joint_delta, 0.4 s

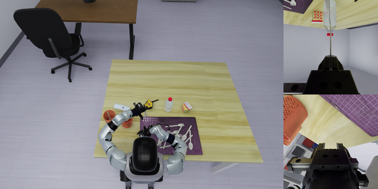R joints -45 -27 50 -19 -3 31 65, 216 61 95, -7 69 -72, -78 -49 -39, 27. L joints -58 45 -35 -6 -69 43 -9, 374 22 222, 58 -75 -31, 79 61 0, 2. Camera -184 20 1184, 57 4 -82, 9 -100 1

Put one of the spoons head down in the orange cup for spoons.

R449420595455433557580501 L500500500500500500500498
